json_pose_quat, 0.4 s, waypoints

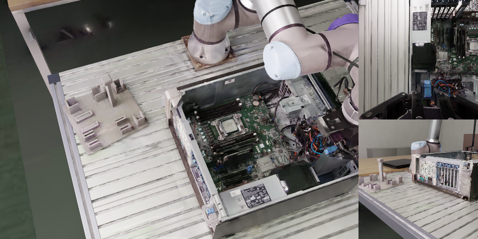R 593 81 274, 0 0 -100, -100 0 0, 22. Camera 899 -419 1184, -48 16 -86, 33 95 0
{"arm": {"position": [0.593, 0.081, 0.274], "rotation": [0.001, 0.707, -0.708, -0.002], "gripper": 0.022}}

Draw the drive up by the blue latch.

{"arm": {"gripper": 0.041}}
